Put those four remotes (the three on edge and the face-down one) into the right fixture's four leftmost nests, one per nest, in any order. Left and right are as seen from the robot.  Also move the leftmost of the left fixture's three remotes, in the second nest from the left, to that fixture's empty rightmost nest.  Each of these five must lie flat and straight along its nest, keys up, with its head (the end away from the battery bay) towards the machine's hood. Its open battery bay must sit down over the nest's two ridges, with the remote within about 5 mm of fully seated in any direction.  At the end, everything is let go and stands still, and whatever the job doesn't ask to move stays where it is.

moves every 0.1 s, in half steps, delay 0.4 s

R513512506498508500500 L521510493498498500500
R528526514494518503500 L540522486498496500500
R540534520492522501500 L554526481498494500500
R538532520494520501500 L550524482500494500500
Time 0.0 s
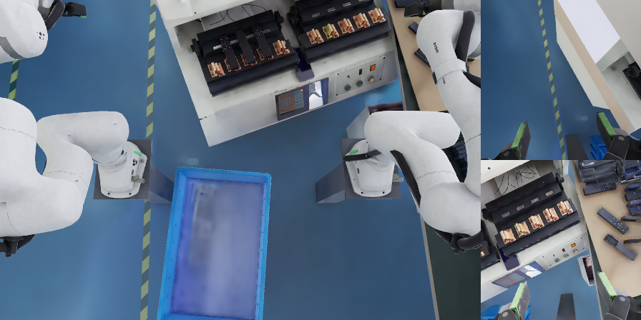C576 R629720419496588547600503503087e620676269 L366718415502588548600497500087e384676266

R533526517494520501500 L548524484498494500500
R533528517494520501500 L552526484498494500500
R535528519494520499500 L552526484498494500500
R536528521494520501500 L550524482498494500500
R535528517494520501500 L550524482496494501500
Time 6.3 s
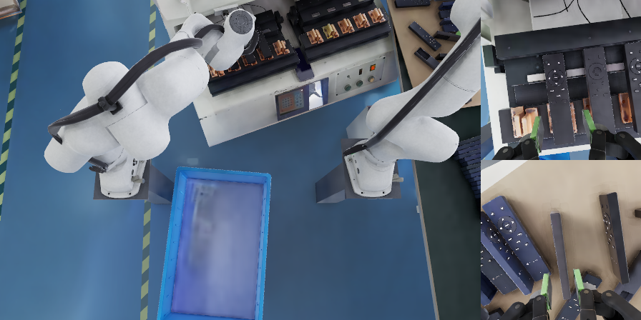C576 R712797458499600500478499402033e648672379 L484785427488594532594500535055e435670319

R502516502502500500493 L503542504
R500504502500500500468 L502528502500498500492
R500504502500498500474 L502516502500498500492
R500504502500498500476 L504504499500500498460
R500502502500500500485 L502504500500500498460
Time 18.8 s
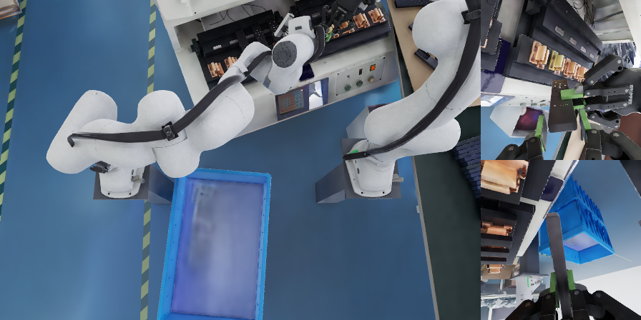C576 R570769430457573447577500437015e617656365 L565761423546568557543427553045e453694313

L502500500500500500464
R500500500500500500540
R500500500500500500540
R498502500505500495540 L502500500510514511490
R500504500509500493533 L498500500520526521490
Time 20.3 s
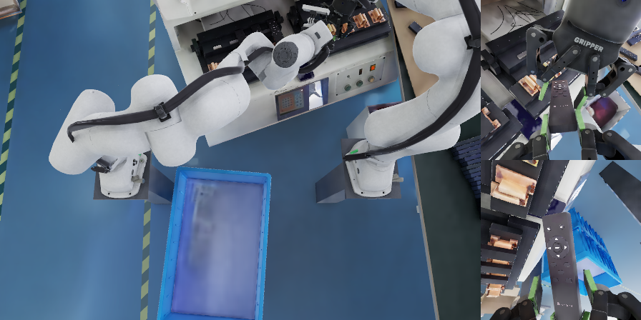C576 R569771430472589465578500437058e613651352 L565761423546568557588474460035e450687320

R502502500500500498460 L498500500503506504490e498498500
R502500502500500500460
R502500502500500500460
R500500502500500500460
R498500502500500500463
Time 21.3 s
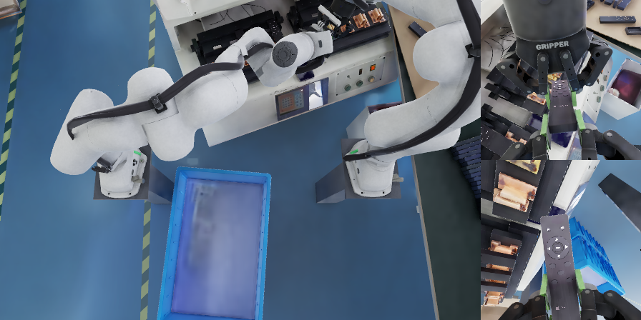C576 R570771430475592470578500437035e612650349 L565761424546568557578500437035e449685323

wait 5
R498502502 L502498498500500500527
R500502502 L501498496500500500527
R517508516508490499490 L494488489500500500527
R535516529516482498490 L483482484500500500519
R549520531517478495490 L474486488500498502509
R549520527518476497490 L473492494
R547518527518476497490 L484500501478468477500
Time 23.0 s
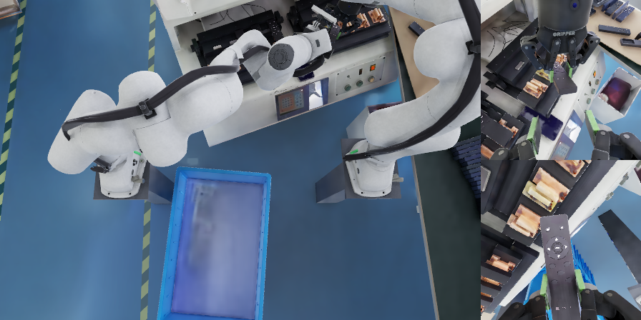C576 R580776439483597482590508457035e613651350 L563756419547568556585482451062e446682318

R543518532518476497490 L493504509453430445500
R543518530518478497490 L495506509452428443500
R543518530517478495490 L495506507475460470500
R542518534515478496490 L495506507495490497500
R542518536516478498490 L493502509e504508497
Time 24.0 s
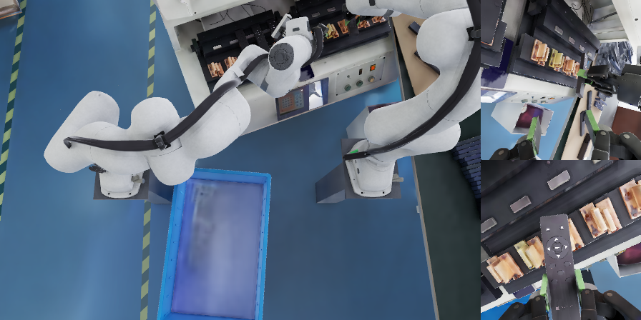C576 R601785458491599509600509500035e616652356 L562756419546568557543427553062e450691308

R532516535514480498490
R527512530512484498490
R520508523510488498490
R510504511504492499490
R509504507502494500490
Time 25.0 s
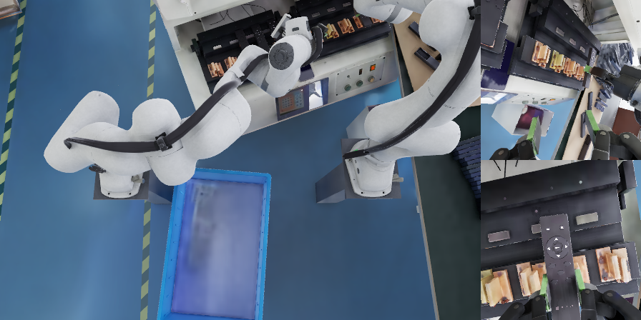C576 R613790474489595528595502531035e621657367 L562757420546569557543427553062e450692307

R511506506504494499490
R507504503
hold
hold
R503498495
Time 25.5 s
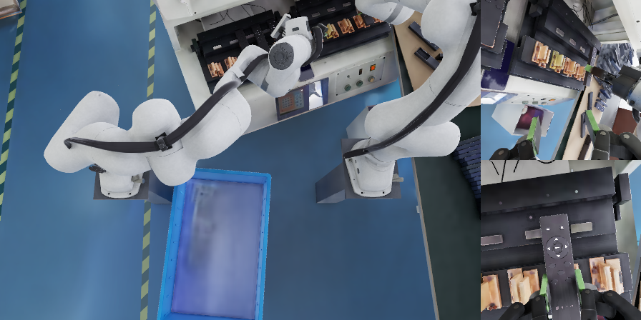C576 R615792477488594531594501535035e623658369 L562757420546568557543427553062e451692307

R503498495
R503500495
hold
hold
hold
hold
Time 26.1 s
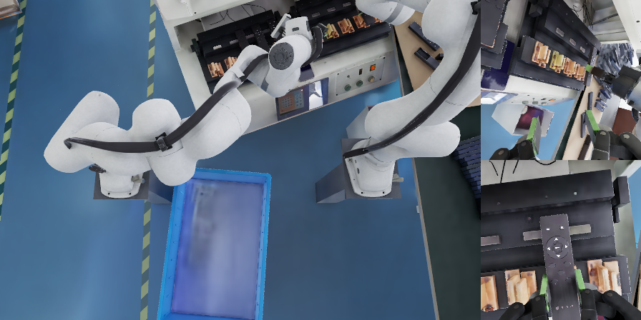C576 R616792477487594532593500536035e624658370 L562757420546568557543427553062e451692307

hold
R497502509
R493506517
R490510524500502500490
R491512522
R496512513
R499512506
R500516502
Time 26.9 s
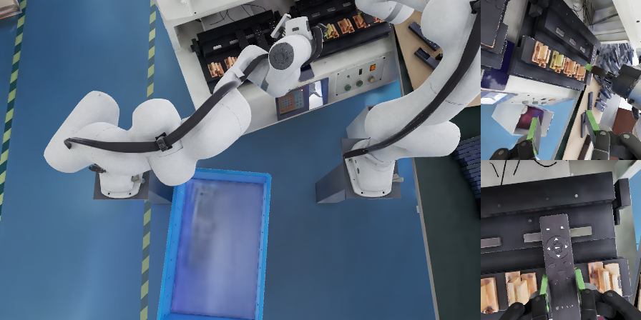C576 R615792479487594531593501536035e623659371 L562757420546568557543427553062e451692307

R501516504
R501512504
R501510504
R500508502
R500508502
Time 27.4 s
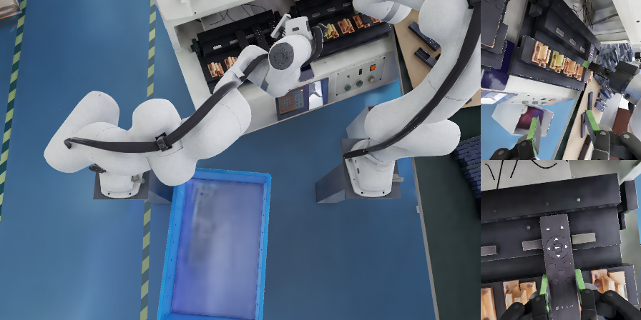C576 R614796480488594531594501535035e624661374 L562757420546568557543427553062e451692307

R501504504502500498517
R500502502502500498517
R498502502502502500517
R500500500500502500511
R501466496
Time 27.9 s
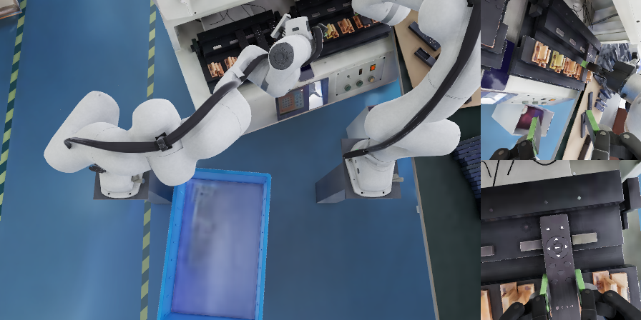C576 R614797481488594531593500535035e624662376 L562757420546568557543427553062e451692307

R503430493
R507424479500500500489
R511450468500500500489
R511476466500500500484
R510470472500500500493
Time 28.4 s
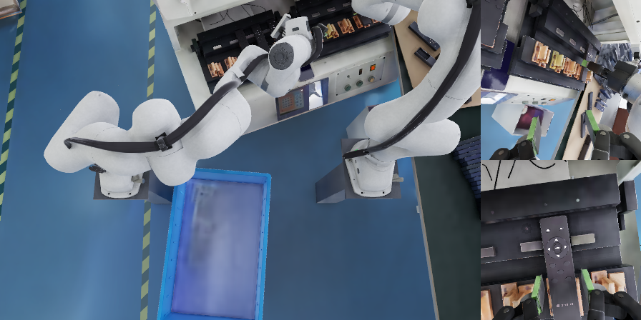C576 R614791481489594532594499535052e623660372 L562757420546568557543427553062e451692307

R503478483500498500494
R501494494
R498508502
R501504504
hold
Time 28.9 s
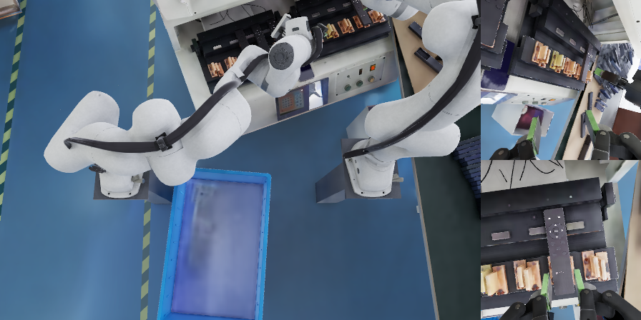C576 R617781474489594532594499535033e621654361 L562757420546568557543427553062e451692307

hold
hold
R504500499500504502500e500500500
R520504499497512505500e505502503
R540510498493522505500e509504507
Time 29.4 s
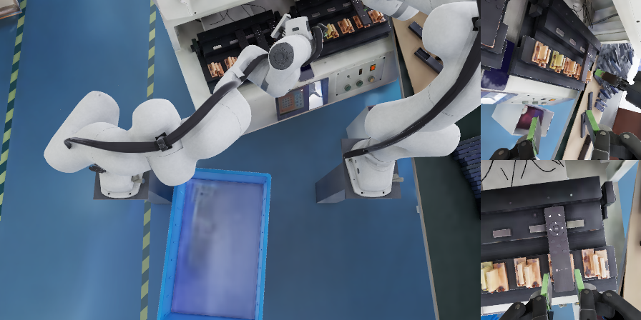C576 R617781474488594532593499536033e621654360 L562757420546568557543427553062e451692307

R562516496489532508500e514506512
R578520496489542508500e515508516
R591522490487550510500e517508516
R600524482485556510500e519508517
R610524477483560511500e521510517
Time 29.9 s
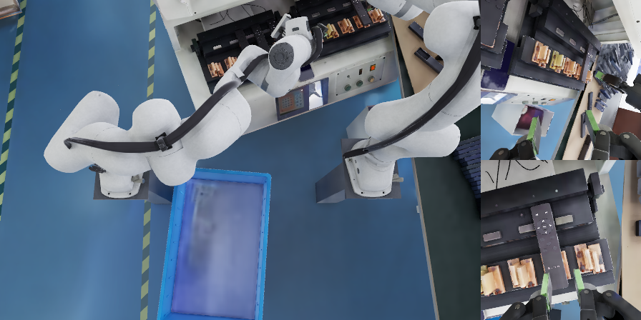C576 R625783473489595530598505520033e622654361 L562757420546568557543427553062e451692307

R621526469481564511500e523512519
R626526462481568511500e523512519
R627524456483570509500e523512519
R623522448483570507500e523512515
R618520441483570505500e521512515
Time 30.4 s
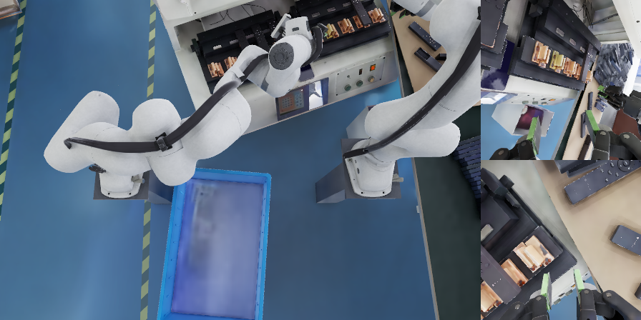C576 R649788468493597523595514471033e627656364 L562757420546568557543427553062e451692307

R616516437485568504500e520512513
R609512434486564502500e518510511
R597508436486558502500e516510510
R584506440488552500500e514510510
R570504446488546500500e511508508
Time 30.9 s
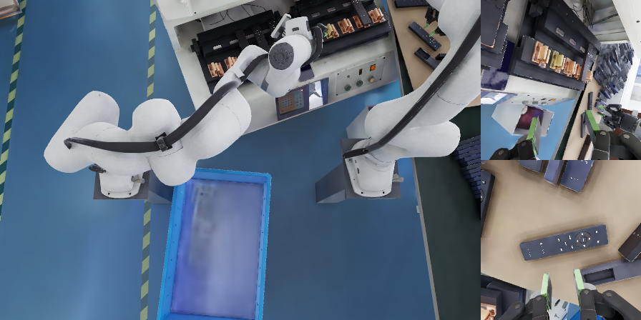C576 R683794455497599512554512416033e634659368 L562757420546568557543427553062e451692307

R555502453489536498500e507506507
R539498467494526499500e505504505
R522498482496516499500e501502504
R507500493e500502502
hold
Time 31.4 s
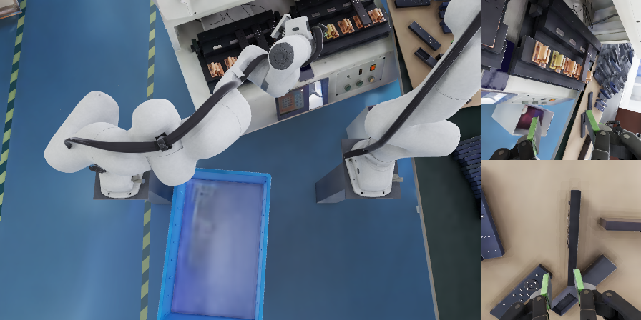C576 R707796437499600502503502400033e638661370 L562757420546568557543427553062e451692307

hold
hold
hold
R502522500
R504546501
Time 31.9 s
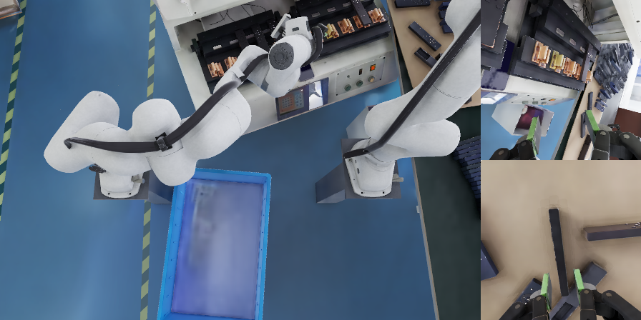C576 R710796435500600500497500400033e639662371 L562757420546568557543427553062e451692307

R505562503
R505558503
R503532504502500500493
R501514504502500500493
R499504504502500500468
R500504502502500502474
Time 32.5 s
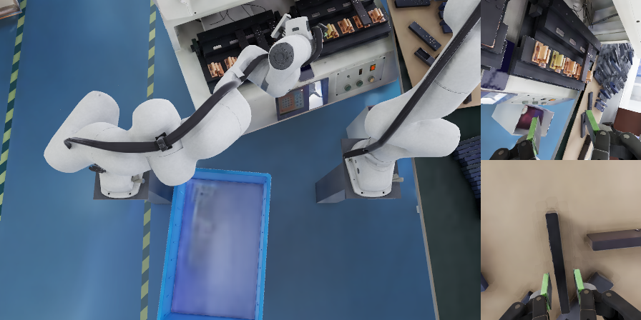C576 R711805435500600499496499400033e641666376 L562757420546568557543427553062e451692307

R502504500502500500476
R502502500500500500485
R502500500500500500485
R502498500500500500485
R502464500
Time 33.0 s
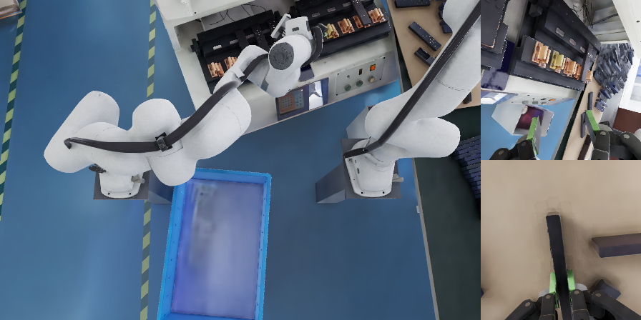C576 R711809435500600500496500400015e642667378 L562757420546568557543427553062e451692307

R500428500
R498404498
R495410495
R497458494
R497490496
R498508498
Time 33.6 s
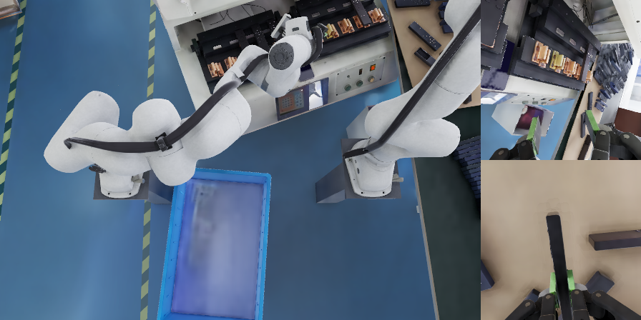C576 R711799436500600500496500400015e640664374 L562757420546568557543427553062e451692307

hold
hold
hold
hold
hold
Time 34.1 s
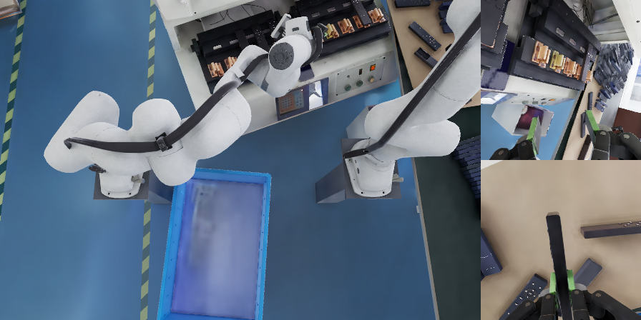C576 R711791435500600499497499400015e638660369 L562757420546568557543427553062e451692307

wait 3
R480500511500496502490e496500501
R419500539498486512490e484498502
R331500569496474525490e470496505
R256492583491464536490e459494507
R205480569488454542490e450492504
R174464537483446547490e445492501
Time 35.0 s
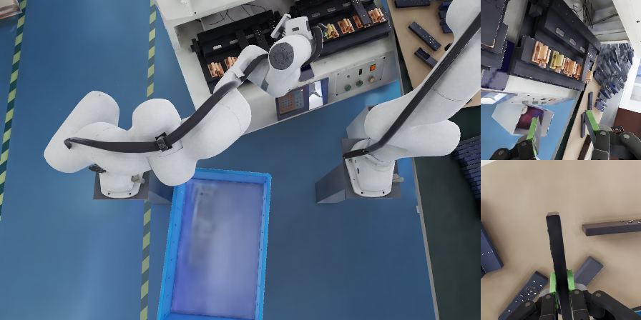C576 R707791437498600499499499400015e636660368 L562757420546568557543427553062e451692307

R163448497481444548490e444492495
R177436456479442544490e446490488
R217428423478446538490e453490483
R271430411479452532490e461494486
R337444418483464523490e472496488
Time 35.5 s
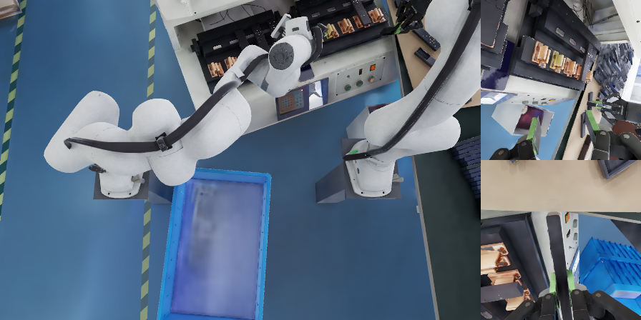C576 R634786451466592481541496409015e625658369 L562757420546568557543427553062e451692307

R413466447490478514490e485498492
R475486482495492505490e496500499
R504496499
R505498503
hold
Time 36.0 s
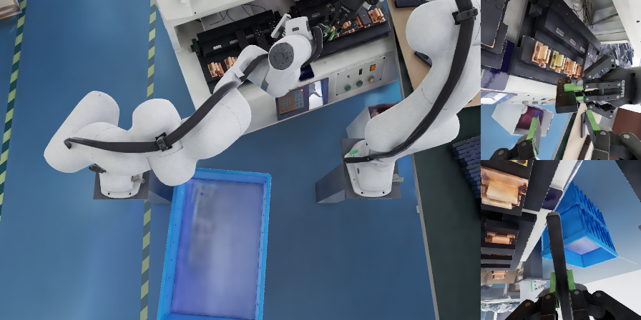C576 R571770431457574449576499436015e613656365 L562757420546568557543427553062e451692307

hold
hold
hold
hold
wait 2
L507506507
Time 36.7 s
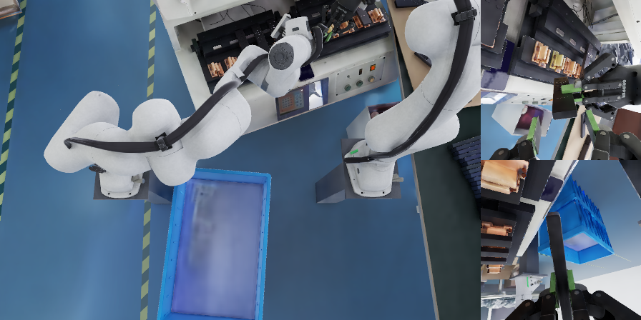C576 R570769430457573447578499437015e613656365 L562757420546568557543427553062e451692307

L512510510
L514512514
L512510512
L509508509500502498494
L511508508500502498494
L512508510
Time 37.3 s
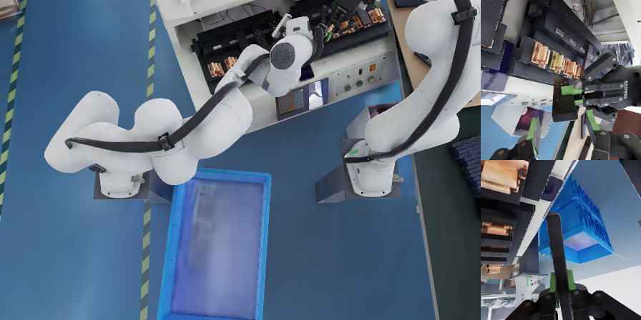C576 R570769430457573447578499437015e613656365 L563759421545568557543427553062e452694309

L509504507
L505502503500500500490
L504502499500500500490
L502502500500500500460
L502500502498500500460
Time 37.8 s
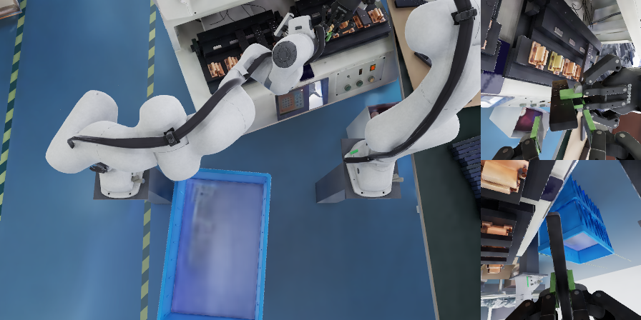C576 R570769430457573447578499437015e613656365 L565760423546568557543427553055e453696311

L502500502498500500460
L500502500498500500464
L500502500500500500464
L500502500500500500464
R500500500502500500540
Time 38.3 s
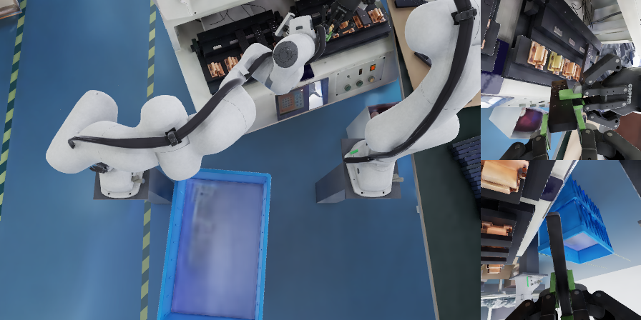C576 R570769430457573447578499437015e613656365 L565761424546568557543427553035e454697311

R500502500502500500540
R500502498506500497540 L500500500510514511490
R499506496509500493533 L502496500520526521490
R497506496516500487525 L500498500533548539490
R497506496520500485516 L498498500543566554490
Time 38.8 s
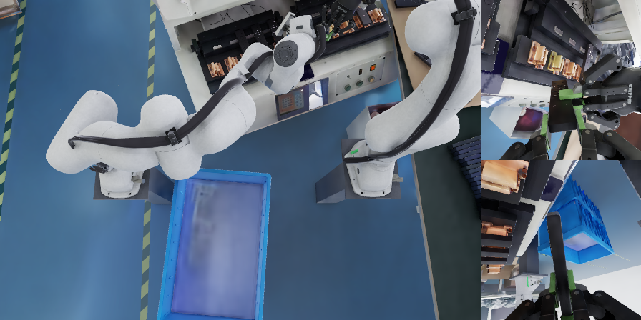C576 R570769430457573447578500437024e613656364 L565761424546569557543427553035e453696312

R497508494520502483508 L498496502545570556490
R499510494520502483500 L498496502546570558490
R497510496520500485500 L502500500546570558490
R499508496522500484500 L502498498546570558490
R500506498513500490500 L498496502535552543490
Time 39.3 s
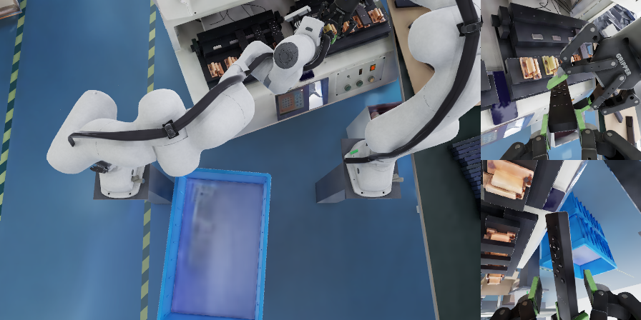C576 R569770430465583456578500437058e612653358 L566761423546568557580440507035e453693315

R500504498505502495500 L498498500523534529490
R503502504 L500500498515520516490
L500500500507512509490
R500500500502500500460 L498498502503506504490
R500500500500500500460
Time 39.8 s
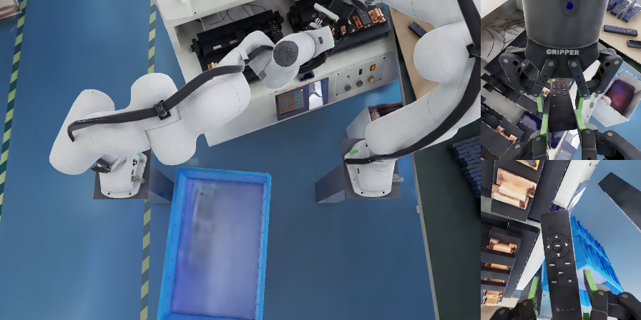C576 R569772429475592469578500437058e613650349 L566761424546568557581495441035e450687321

R500502500500500500460 Le501504494
R500502500500500500460 Le503506491
R498500500500500500463
R498500500500500500464
R498500502500500500464
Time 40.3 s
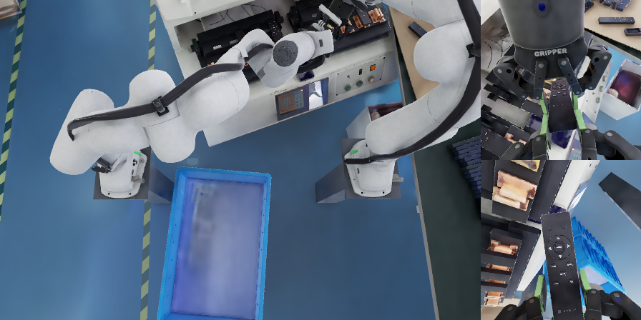C576 R569772429475592470577500437041e613650349 L565761424546568556578500437035e450686322

R498500502500500500464
hold
hold
hold
hold
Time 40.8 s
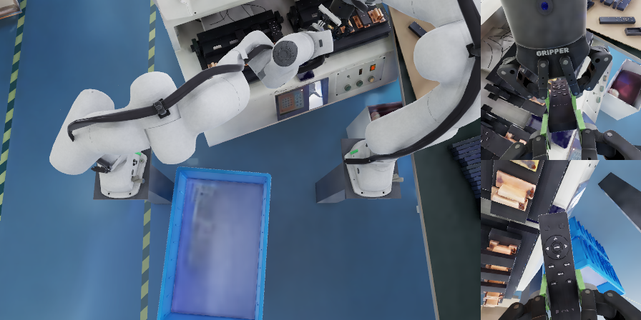C576 R569772429475592469577500437035e613650349 L565761424546568557578500437035e450687321

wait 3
L502498498502500500527
L501498496502500500527
R512510514510488498490 L496488490500500500527
R529520528520476497490 L486480488500498500519
R541524530521472495490 L476482490500498502509
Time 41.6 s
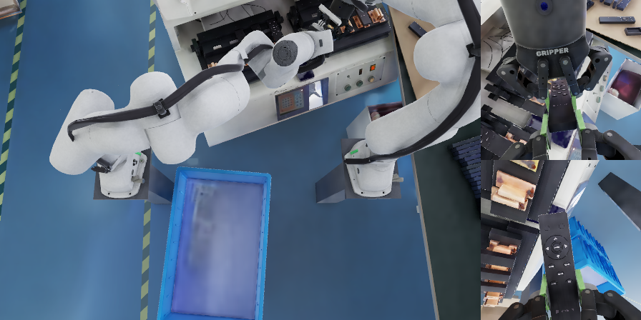C576 R569772429475592469577500437035e613650349 L565761424546569556578500437035e450687321

R541522526519472495490 L474490492
R539520530520472497490 L484500499478468475500
R539524528522472497490 L489502508458436450500
R541524528522474497490 L491508509453428445500
R539522528522474497490 L497506505455428444500
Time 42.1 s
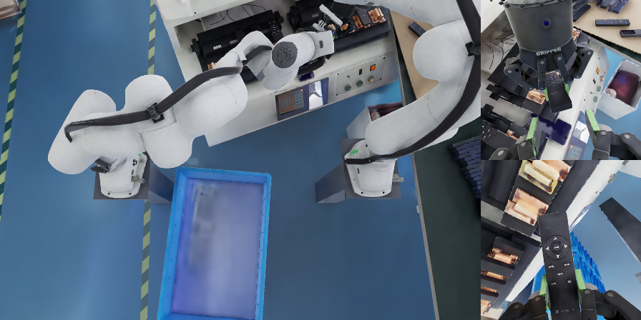C576 R575776436483596479588506453035e612651350 L564756419547568557577500436062e448685317

R538520533520472497490 L493504505455430444500
R538522535519472495490 L491502509455430444500
R536524537519472495490 L493504507452428443500
R534522537522472497490 L493506507453428445500
R534520537520474497490 L493504507475460470500
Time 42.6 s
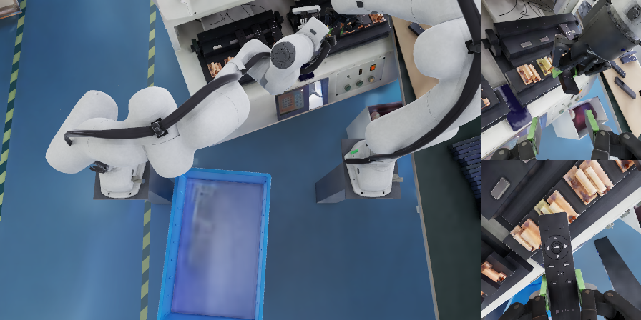C576 R583781444488599494597510476035e613651351 L564756419547568556584446496061e449689312

R532520537519474495490 L491502509495490495500
R531520540519474495490 L492502511
R529520540520476497490 L492504511e502506498
R528520536516478498490 L493504507e503508495
R521516531514480498490 L493504507
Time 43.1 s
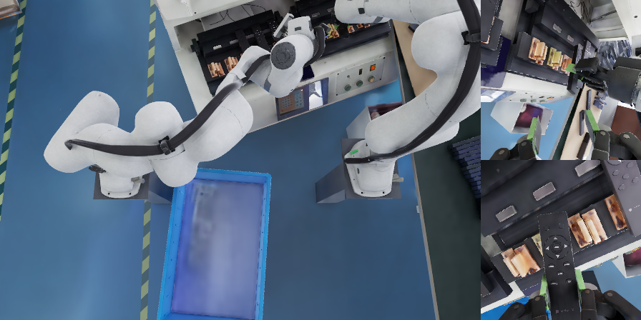C576 R591786455491599510600509503035e613652355 L564756419547568556543427553061e451695307

R514510526510484498490 L495502505
R508504513506492501490 L494500503
R509504509504494499490 L496500503
R508504511506492499490
R510508511506492499490
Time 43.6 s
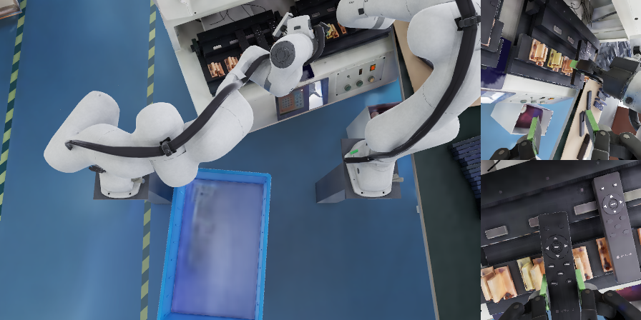C576 R596791465491597524597503524035e613655362 L563756420546568556543427553061e452695307

R510506511504492499490
R509504509504492499490
R508504511504492499490
R509506509504494499490
R505502505
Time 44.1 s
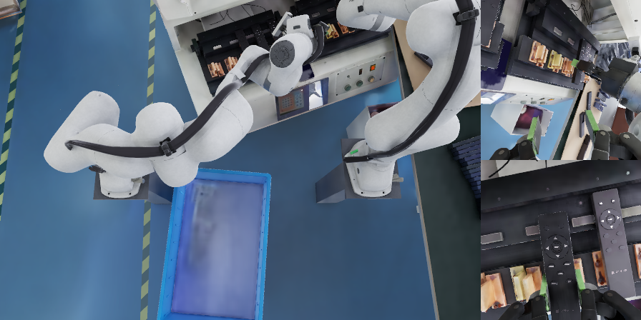C576 R598792468490595528595501531035e613656365 L563756421546568557543427553061e452695307

hold
R501498496
R503498495
R503498495
R501498496
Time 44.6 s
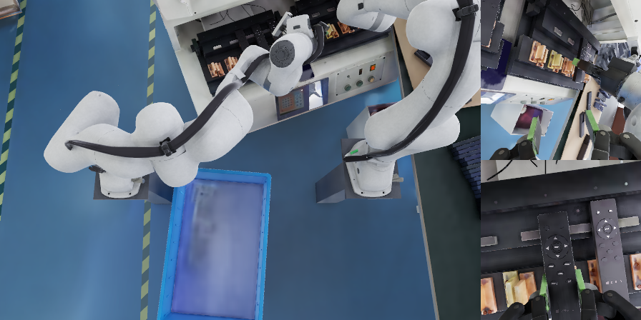C576 R599793471489595531594500535035e614657368 L563756421546568557543427553061e452695306

hold
hold
hold
hold
hold
R497504509
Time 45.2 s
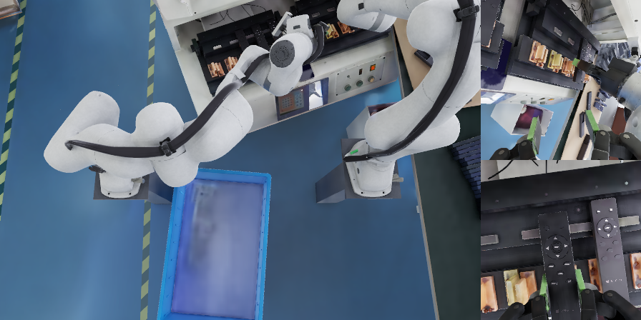C576 R600793471489595531594500535035e614657368 L563756421546568556543427553061e452695306

R494508515
R491512522
R491514522502500500490
R496512515
R501514506
R500514502
R498514502
R499514504
R501512504
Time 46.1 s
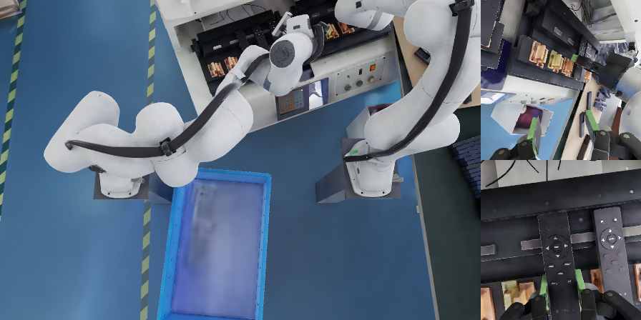C576 R598796474489594531594500535035e614659371 L563756421546568557543427553061e452695306

R501508504
R501506504
R498502502500500500517
R501502504500500500517
R501500504500500500517
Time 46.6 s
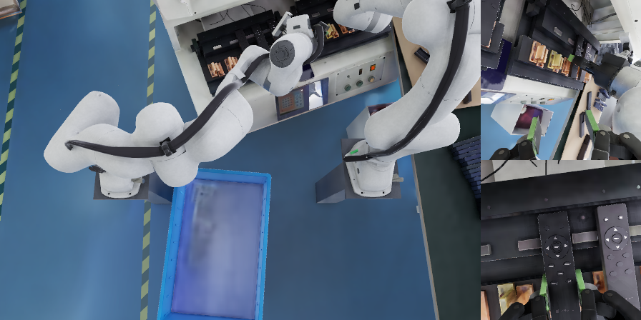C576 R598799474489594531594500535035e614660373 L563756421546568557543427553061e452695306

R500500502500500500510
R501466496
R503432491
R507424479500500500490
R511448468498500500490
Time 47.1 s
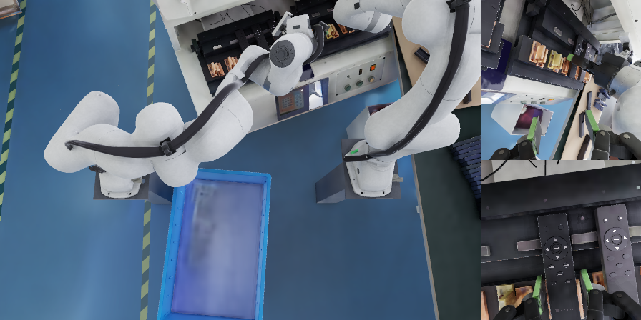C576 R598799474489594531594500535051e614660373 L563756421546568557543427553061e452695306

R513472468500500500485
R514470472500500500492
R505478481500500500494
R502494489
R500504500
